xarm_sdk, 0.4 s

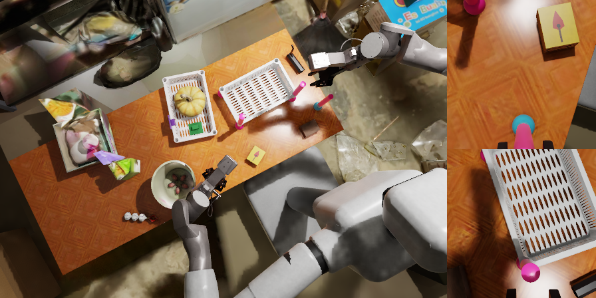R 438 -114 235, 14 43 -89, 95 -31 0, 29. L 296 322 142, 16 -43 -89, -94 -35 0, 31. Camera 280 312 1258, 8 -4 -100, -46 -89 0
right.set_servo_cartesian([438.1, -113.7, 235.5, -179.7, -26.9, 71.7])
right.set_gripper_position(348)
left.set_servo_cartesian([296.3, 321.5, 141.9, 180.0, -27.6, -69.3])
left.set_gripper_position(381)

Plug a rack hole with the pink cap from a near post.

right.set_servo_cartesian([438.3, -113.6, 235.4, -179.8, -26.9, 71.7])
right.set_gripper_position(363)
left.set_servo_cartesian([303.3, 308.3, 191.1, 179.9, -27.5, -69.1])
left.set_gripper_position(383)
